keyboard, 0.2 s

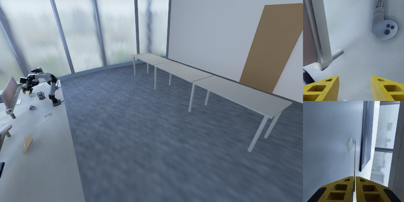R -2198 1082 2193, -67 34 -66, -27 -94 -21, 1. L -1661 878 1690, -40 88 -26, 74 47 47, 33. Camera 1129, 0 51 86, 100 0 0

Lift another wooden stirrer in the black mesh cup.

R> d9 f10 w8 i1 l2 x1 L> x1
